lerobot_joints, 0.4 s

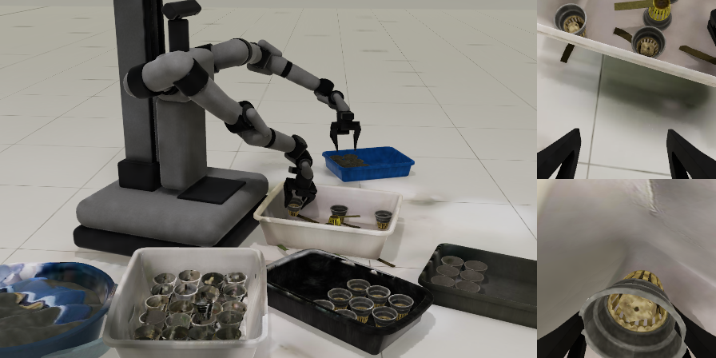R joints -18 -40 -76 -26 -37 26 -68, 261 273 58, -33 8 -94, 79 57 -23, 55. L joints -15 83 -25 -78 29 -18 -67, 395 462 228, 22 -53 -82, -93 -36 -2, 61. Camera 890 -1644 893, -33 88 -34, 94 35 0
{"right_j1.pos": -18.2, "right_j2.pos": -39.8, "right_j3.pos": -76.0, "right_j4.pos": -25.9, "right_j5.pos": -37.4, "right_j6.pos": 25.6, "right_j7.pos": -67.8, "right_grip.pos": 61, "left_j1.pos": -15.3, "left_j2.pos": 82.6, "left_j3.pos": -25.0, "left_j4.pos": -77.9, "left_j5.pos": 29.3, "left_j6.pos": -18.2, "left_j7.pos": -66.9, "left_grip.pos": 68}

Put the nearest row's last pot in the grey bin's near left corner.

{"right_j1.pos": -12.3, "right_j2.pos": -40.7, "right_j3.pos": -66.5, "right_j4.pos": -26.5, "right_j5.pos": -52.6, "right_j6.pos": 23.9, "right_j7.pos": -69.7, "right_grip.pos": 16, "left_j1.pos": -15.1, "left_j2.pos": 82.5, "left_j3.pos": -25.2, "left_j4.pos": -77.7, "left_j5.pos": 29.7, "left_j6.pos": -18.1, "left_j7.pos": -67.5, "left_grip.pos": 69}
